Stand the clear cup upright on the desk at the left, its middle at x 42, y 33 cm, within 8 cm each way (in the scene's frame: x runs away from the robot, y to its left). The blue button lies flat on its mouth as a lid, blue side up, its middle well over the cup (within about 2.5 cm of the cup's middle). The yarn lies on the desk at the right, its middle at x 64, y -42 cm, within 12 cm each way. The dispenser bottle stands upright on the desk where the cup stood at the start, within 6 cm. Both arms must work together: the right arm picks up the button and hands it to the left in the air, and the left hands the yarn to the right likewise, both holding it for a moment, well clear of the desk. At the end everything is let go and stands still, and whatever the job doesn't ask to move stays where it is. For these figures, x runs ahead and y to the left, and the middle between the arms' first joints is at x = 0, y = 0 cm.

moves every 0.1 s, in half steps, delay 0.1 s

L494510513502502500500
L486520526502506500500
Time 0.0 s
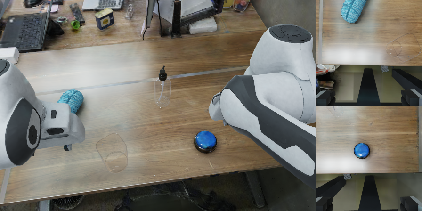C554 R556645341499600500599501514078e575561226 L432648319501600498598499518077e451560208

L475538547504510501500
L464552563506514499500
L459556569504516499500
L454560574504516501500
L454562578504516501500
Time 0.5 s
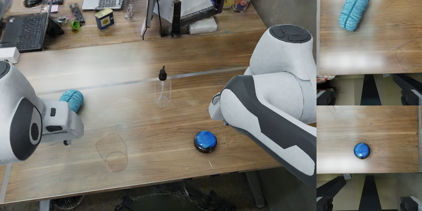C554 R556645341499600500599501514078e575561226 L428655328502600503599498512077e449557219

L453564580504518503500
L464552563502514502500
L464552565502516502500
L463552569504516501500
L460558577506518501500
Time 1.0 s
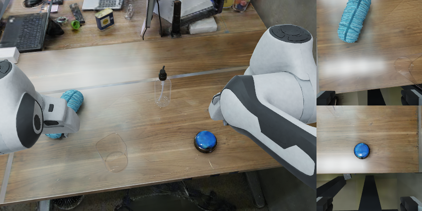C554 R556645341499600500599501514078e575561226 L421664340501600507600499503077e444554237

L468550564504514501500
L470554566504514499500
L469556570507514497500
L464560577507516497500
L468550564504512499500
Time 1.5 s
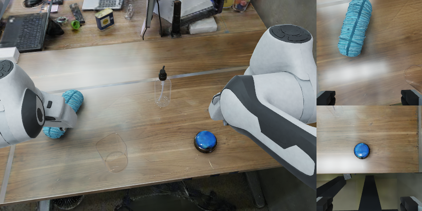C554 R556645341499600500599501514078e575561226 L416671350501599510600499495077e441555251

L468554566504514499500
L467556572506514499500
L464560579508516499500
L468552564506512501500
L466552562506512501500
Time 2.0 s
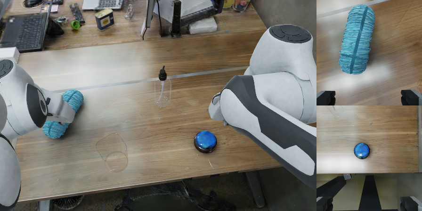C554 R556645341499600500599501514078e575561226 L410681362503599514599499486077e439559268

L467548556506512501500
L468544554506510499500
L472540548504510499500
L477534543504508499500
L485526532504506499500
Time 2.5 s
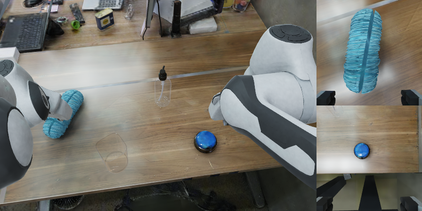C554 R556645341499600500599501514078e575561226 L405687370503599516598500481077e436564278

L490522527504506499500
L490520523504504499500
L490518523
L491518521504504499500
L491518521504504499500
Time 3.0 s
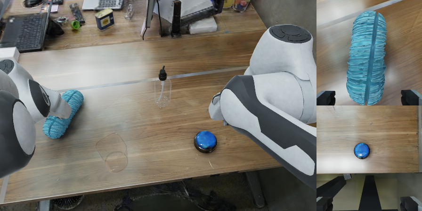C554 R556645341499600500599501514078e575561226 L403690373504598517598500479077e435567282

L491518521504506499500
L494516515
L494512511
L497510508
L499508506
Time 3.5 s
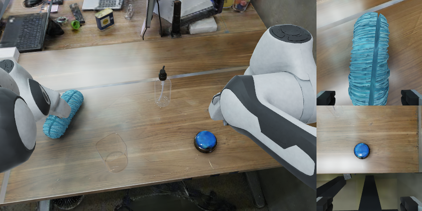C554 R556645341499600500599501514078e575561226 L402691375504598518597500477077e434568284

L499506506
L499506506
L497506504
L497506504
L498506502
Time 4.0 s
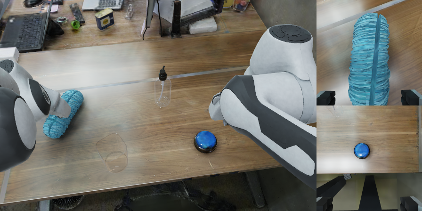C554 R556645341499600500599501514078e575561226 L402692376505598518597500476077e434568285

L500504502
L500504502
L500504502
L500504502
L498504502
L498504502
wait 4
L502514502500502500500
L502528502500506500500
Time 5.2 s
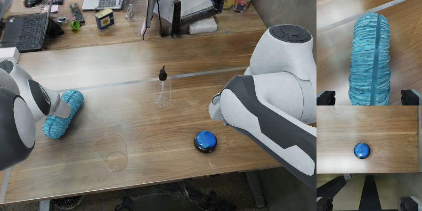C554 R556645341499600500599501514078e575561226 L402692376505598519597500476077e433569286

L503546505500508500500
L503556507498508500500
L503556509498506500500
L500552510
L500546512
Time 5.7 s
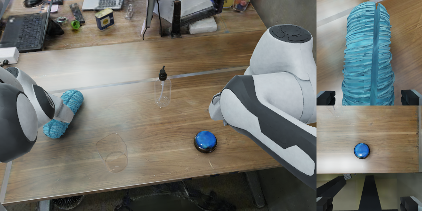C554 R556645341499600500599501514078e575561226 L403701377506598518596499472077e431573290

L500540512
L500528510
L500524510
L499522508
L499522506
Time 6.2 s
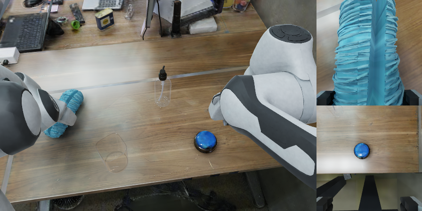C554 R556645341499600500599501514078e575561226 L403707378506598518596499471077e430577294

L497518506
L499518506
L499520506
L499520506
L497520504
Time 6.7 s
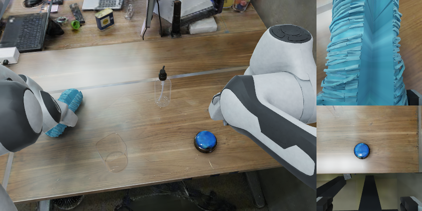C554 R556645341499600500599501514078e575561226 L403710379506598518596499471077e429579296

L497514504
L498508502
L498504502
hold
L500500502502502502495
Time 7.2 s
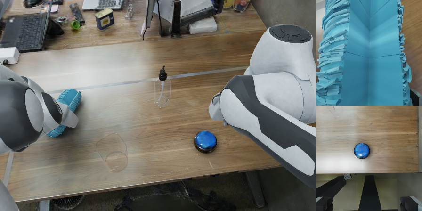C554 R556645341499600500599501514078e575561226 L403712379506598518596499471077e429580297

L500500502502502502495
L500500500500502500491
L500500500500500500491
L500500500500500500491
L500500500500500500491
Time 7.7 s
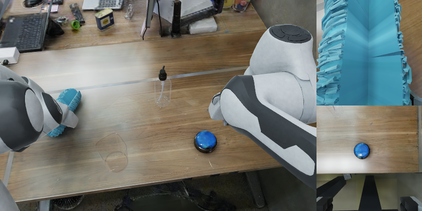C554 R556645341499600500599501514078e575561226 L403712379506598518596500471068e429580297

L500500500500500500495
L500500500500500500495
L500500500500500500495
L500500500500500500506
hold
hold
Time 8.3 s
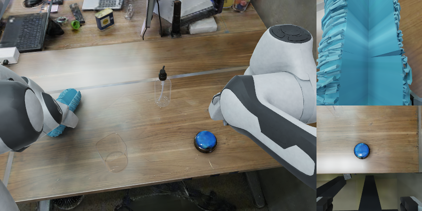C554 R556645341499600500599501514078e575561226 L403712379506598518596500471067e429580297

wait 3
L500488500
L500476498
L500454498
L501432496
L501412494
L502400490
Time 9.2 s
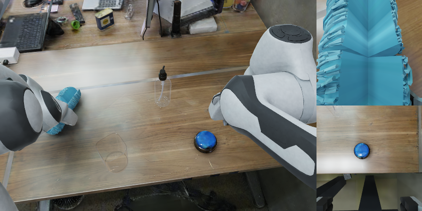C554 R556645341499600500599501514078e575561226 L403707381506598520596500471067e429578295

L502408484
L505422479
L508448475493498503500
L508468475493498503500
L508480475493498503500
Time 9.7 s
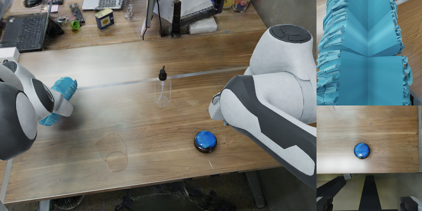C554 R556645341499600500599501514078e575561226 L402696382507598521595500470067e431573290

L508486477494498501500
L505484479494498501500
L505484479494498501500
L505482481494498501500
L505482481494498501500
L505482481494498501500
L505482481493498503500
L505482481493498503500
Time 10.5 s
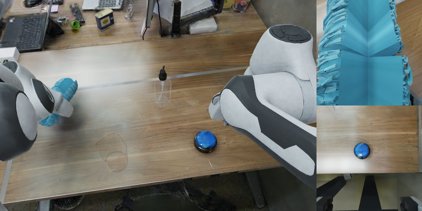C554 R556645341499600500599501514078e575561226 L403697381507598520595500470067e431573290

L505482483
L504486484
L504488486
L504490488
L503492490
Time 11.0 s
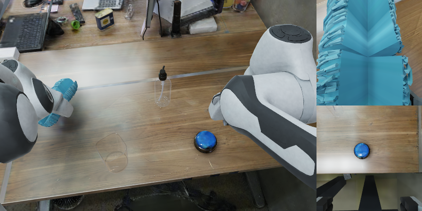C554 R556645341499600500599501514078e575561226 L403695380506598519595500470067e432572289

L502494490
L501494492
L501494494
L501494494
L503494496
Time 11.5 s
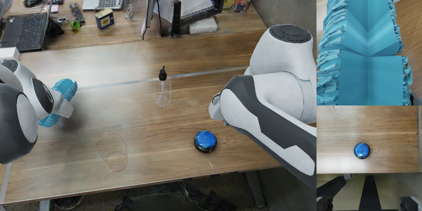C554 R556645341499600500599501514078e575561227 L403695380506598518595500470067e432571288

L503496496
L503496496
L501496496
L501496496
L501496496
R487498506500506500500 L509484497500506500500
R476498514498512502500 L516474498500512500500
R449496529498526502500 L530452501500524500500
R425496541495536503500 L542434502500534500500
R429500540494530501500 L538440500500532500500
R422502547491534503500 L542438500502536500500
R419504550491538503500 L546438501502540500500
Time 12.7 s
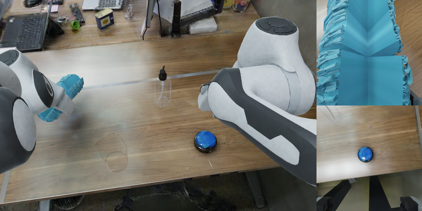C554 R548643344498600500600502499078e573559231 L408687381508598517591500458067e434568284

R421504551493538505500 L544446501500538500500
R415504554493538505500 L548444501500542500500
R411502555491542505500 L550444504500544498500
R415502552491538503500 L546448505502542498500
R413502554491540503500 L547450509502542498500
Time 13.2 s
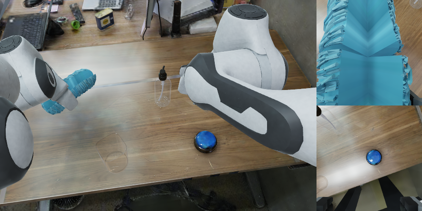C554 R534642353495600498597504475078e569556243 L418676381512598514578499437067e437564277

R409502555491542505500 L551450512502544500500
R417504552491540505500 L547456513502540500500
R413502554491540505500 L550458516502542500500
R411502555491542505500 L554460516502544498500
R417502552493540505500 L550464518502542498500
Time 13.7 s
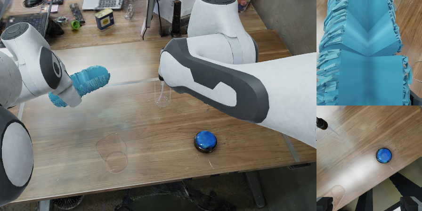C554 R521641359493600496589504455078e565554254 L426669381514598511563500422067e439562273

R413504554493540505500 L552464518502544498500
R410504557491542505500 L554464518502546500500
R417504552491540505500 L550468518502542500500
R413504555491542507500 L552468518502540500500
R408502557491542507500 L552468518500540498500
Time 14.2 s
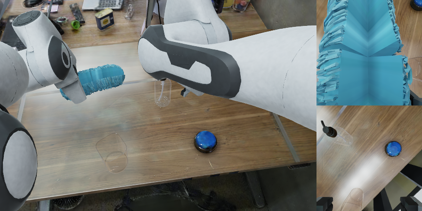C554 R506640368490599496574505433078e562555266 L437662382517598507540500408067e441561272

R415502552493540505500 L544472517500536498500
R411502553493540505500 L536476518502532498500
R407504555491542505500 L528480516502528498500
R415504554493538503500 L522484515502522498500
R413504555493540503500 L514488514500516498500
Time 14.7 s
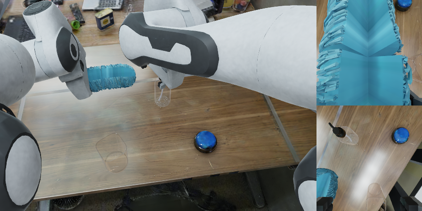C554 R492638376485599495555504417078e558557278 L444658383518598504525499403067e442561272

R412504557494540501500 L508492513500512498500
R417504556494538501500 L506494513502508498500
R421506551494534499500 L504496513502508498500
R432508546494530499500 L504496513502508498500
R441508540494526499500 L504496513502506498500
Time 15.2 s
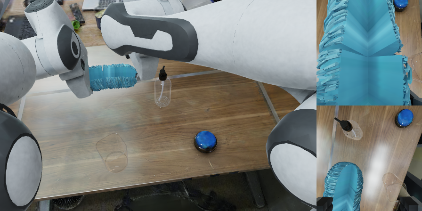C554 R478637383482598496536503407078e555560288 L445658383518598503522499403067e442561272

R452506533494522499500 L504496513502506498500
R461506528496518497500 L504496513502506498500
R472506522496514497500 L504496513502506498500
R475506518496512497500 L504496513502506498500
R477506517496510497500 L504496513502506498500
